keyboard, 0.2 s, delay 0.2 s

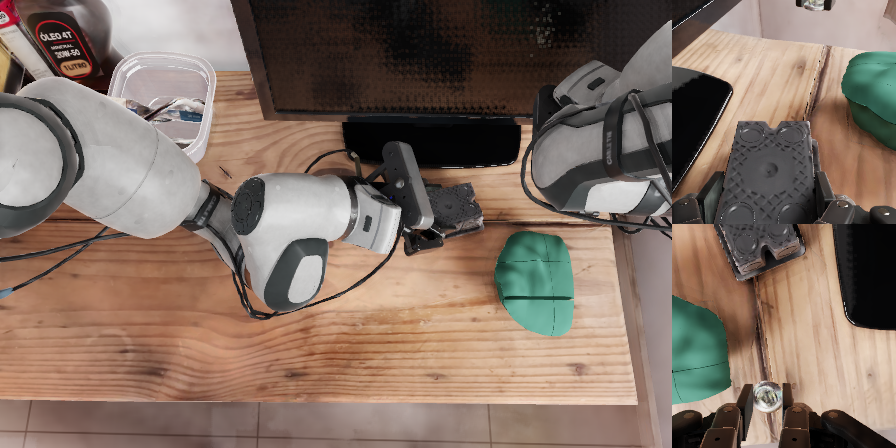R 329 769 304, 1 100 -1, 14 0 99, 24. L 164 844 303, 78 59 20, 25 1 -97, 68. Camera 884, 0 95 31, 100 0 0

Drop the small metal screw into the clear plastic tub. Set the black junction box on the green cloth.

R> x24 L> a1 f2 x40
